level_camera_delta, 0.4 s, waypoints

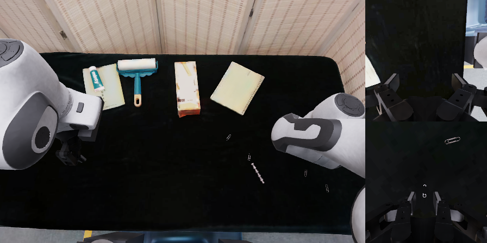R 386 819 246, 0 100 0, -52 0 -85, 30. L -252 578 182, -1 100 -6, -6 -6 -100, 85. Camera 867, -1 92 38, 100 1 0

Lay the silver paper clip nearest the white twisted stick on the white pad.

R500527500500503500500
